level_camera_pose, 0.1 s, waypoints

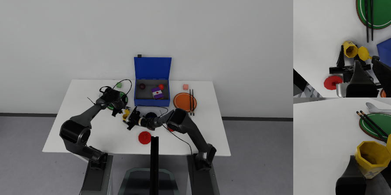R -149 966 467, -80 46 39, 44 0 90, 43. L -161 843 471, 8 98 15, 44 -17 88, 30. Camera 988, -1 83 55, 100 1 0
R463742367420546539544500590043 L460711368508598515544483588030

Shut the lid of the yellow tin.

R463742367420545538543500590028 L466712375508598517544481588030
